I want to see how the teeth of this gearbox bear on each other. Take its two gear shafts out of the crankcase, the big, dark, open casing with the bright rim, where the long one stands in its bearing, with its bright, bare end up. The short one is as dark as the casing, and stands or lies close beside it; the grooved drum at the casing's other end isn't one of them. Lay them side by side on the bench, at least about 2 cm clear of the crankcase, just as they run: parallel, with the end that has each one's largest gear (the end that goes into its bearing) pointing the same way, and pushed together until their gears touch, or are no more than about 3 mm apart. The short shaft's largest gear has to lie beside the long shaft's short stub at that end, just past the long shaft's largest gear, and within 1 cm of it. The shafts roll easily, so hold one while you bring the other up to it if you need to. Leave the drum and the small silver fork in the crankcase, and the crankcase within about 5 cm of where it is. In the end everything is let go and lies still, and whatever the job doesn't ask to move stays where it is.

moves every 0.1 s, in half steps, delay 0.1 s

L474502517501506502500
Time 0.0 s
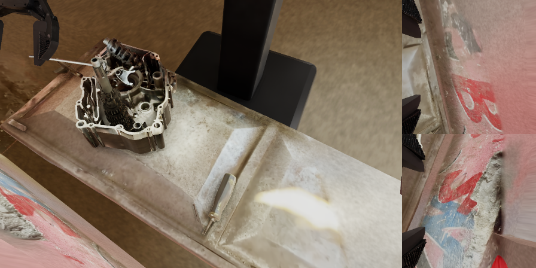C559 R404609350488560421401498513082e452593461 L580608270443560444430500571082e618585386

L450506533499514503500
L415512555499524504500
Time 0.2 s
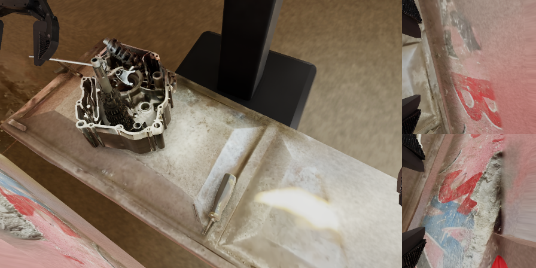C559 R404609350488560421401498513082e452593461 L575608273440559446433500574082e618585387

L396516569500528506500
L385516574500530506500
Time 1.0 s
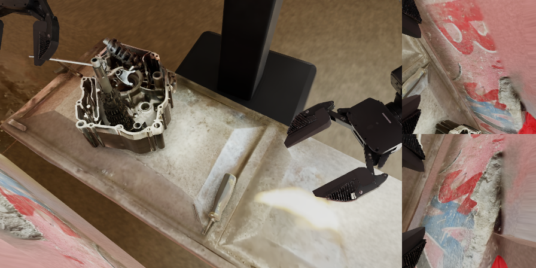C559 R404609350488560421401498513082e452593461 L530614301418552475470497595082e616585393

L387512574500530506500
L387510574498530507500
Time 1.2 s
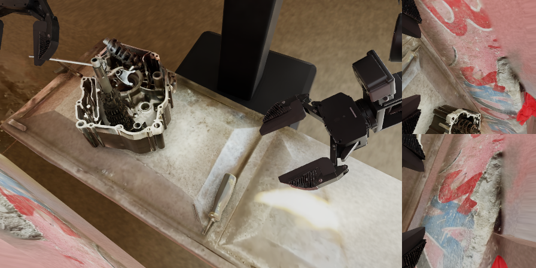C559 R404609350488560421401498513082e452593461 L519615309415550484480497598082e616586391

L387510574498532507500
L387514574499532504500
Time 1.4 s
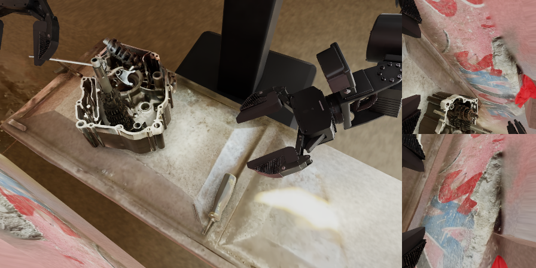C559 R404609350488560421401498513082e452593461 L507616316413548493491497600082e615588387

L387512574497532505500
L387510574498532507500
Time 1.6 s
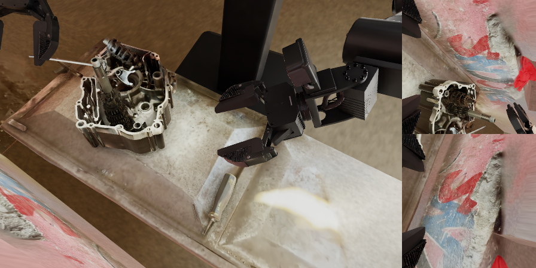C559 R404609350488560421401498513082e452593461 L496617323412547503502498600082e612590381

L389512573498530507500
L397510566498528507500
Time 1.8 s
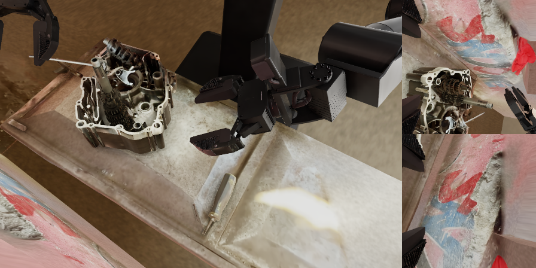C559 R404609350488560421401498513082e452593461 L485619331411545512513499599082e607593376

L404508562499526504500
L427506546499520503500
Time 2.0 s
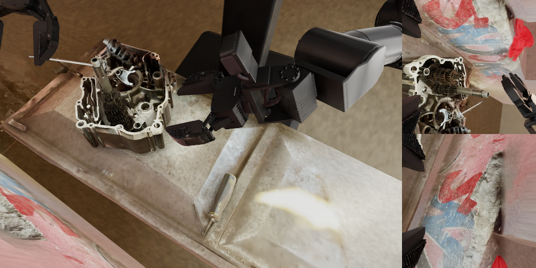C559 R404609350488560421401498513082e452593461 L475620337412543520522499598082e602595372

L444502535499514504500
L474504517501508502500
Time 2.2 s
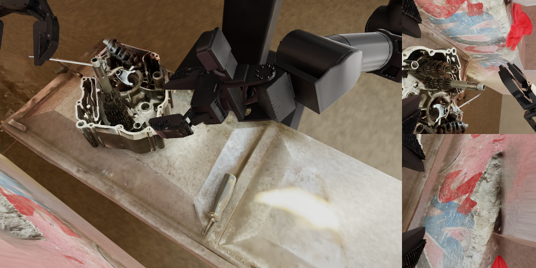C559 R404609350488560421401498513082e452593461 L470620341413542524527500596082e598597370

L492502507
hold
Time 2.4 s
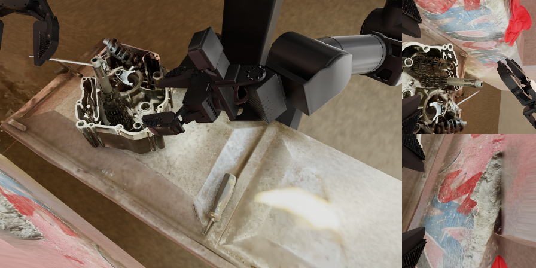C559 R404609350488560421401498513082e452593461 L469620341413542526528500596082e596597369

hold
hold
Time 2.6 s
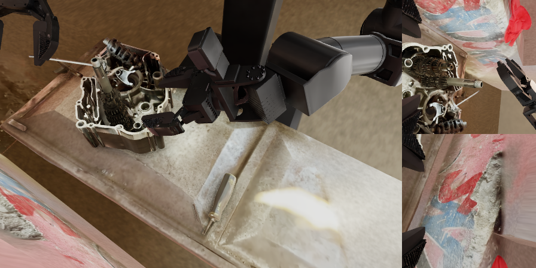C559 R404609350488560421401498513082e452593461 L469620341413542526528500596082e596598369

L481508506502500506490
L462514512504500513490
L442522521507500521474
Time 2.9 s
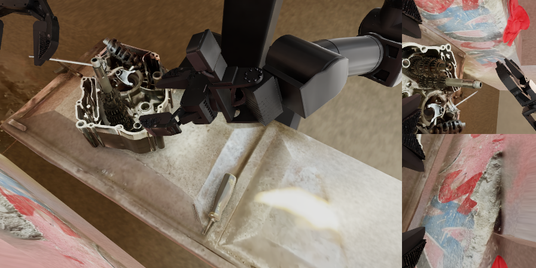C559 R404609350488560421401498513082e452593461 L465621342411538526528500596077e594599370

L428530525508500525478
L429530527509500520476
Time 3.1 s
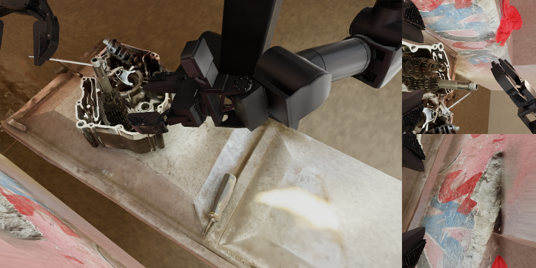C559 R404609350488560421401498513082e452593461 L457624344408529527528501596061e589600373

L436522523507500517485
L450512514503500510492
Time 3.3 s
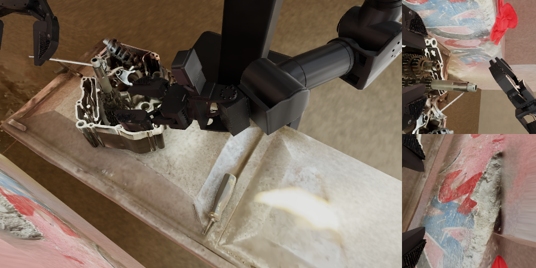C559 R404609350488560421401498513082e452593461 L451627347406522528528500596049e584602374

L460510513e480502477
L471504507e492498469
